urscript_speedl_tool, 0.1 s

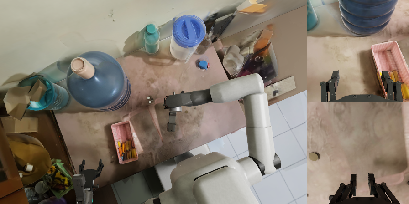R 97 1170 95, 1 100 -1, -100 1 2, 21. L -296 971 -177, -4 59 81, 100 1 4, 72. Camera 1226, -1 99 11, 100 1 0

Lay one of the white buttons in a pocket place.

speedl(in_tool([-0.040, 0.263, -0.018, 0.01, 0.06, 0.57]), a=5) # right
rq_move(183) # right
speedl(in_tool([0.000, 0.000, 0.000, 0.00, 0.00, 0.00]), a=5) # left
rq_move(0) # left
